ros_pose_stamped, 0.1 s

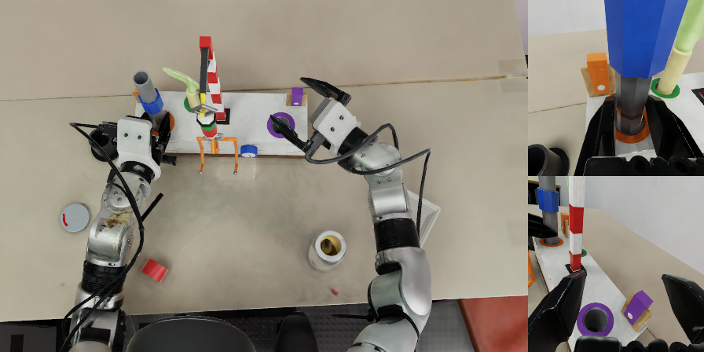R 435 -91 156, 64 76 -12, 76 -61 22, 70. L 430 126 101, 94 -16 -29, -17 -99 1, 26. Camera 79 -54 924, 29 0 -96, 1 -100 0
right_pose: {position: {x: 0.4347, y: -0.0912, z: 0.1564}, orientation: {x: -0.639, y: -0.388, z: -0.630, w: 0.211}}
right_gripper: {position: 0.0705}
left_pose: {position: {x: 0.4301, y: 0.1264, z: 0.1011}, orientation: {x: 0.800, y: -0.065, z: 0.594, w: 0.052}}
left_gripper: {position: 0.0256}

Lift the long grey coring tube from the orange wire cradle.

right_pose: {position: {x: 0.4346, y: -0.0912, z: 0.1561}, orientation: {x: -0.639, y: -0.388, z: -0.630, w: 0.210}}
right_gripper: {position: 0.0709}
left_pose: {position: {x: 0.4299, y: 0.1270, z: 0.1296}, orientation: {x: 0.795, y: -0.067, z: 0.601, w: 0.050}}
left_gripper: {position: 0.0000}
